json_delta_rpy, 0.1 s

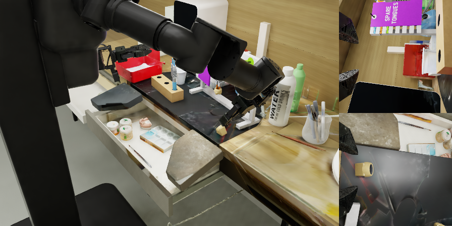R 397 -361 61, -4 50 -86, 100 6 -1, 56. L 397 183 202, 91 -40 11, 41 91 -5, 48. Camera -380 -1075 737, 49 70 -52, 81 -58 -1

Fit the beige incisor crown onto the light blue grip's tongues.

{"right": {"position": {"x": 0.1, "y": 3.9, "z": -5.4}, "grip": 0.60}, "left": {"grip": 0.50}}
